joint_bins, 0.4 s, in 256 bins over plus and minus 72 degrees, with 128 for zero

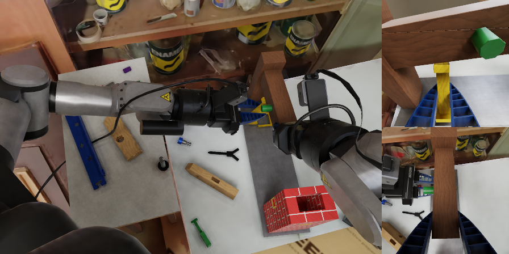R joints 67 -167 -77 -96 82 -32 110, 490 16 169, 38 46 -80, 76 -65 -1, 40. L joints -36 54 -53 -90 -41 2 -6, 535 101 59, 72 -62 -31, -65 -76 -2, 18. Camera 152 -21 775, 29 28 -91, 69 -72 0

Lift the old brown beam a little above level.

128 128 128 128 128 128 128 0 126 127 127 130 128 128 128 0
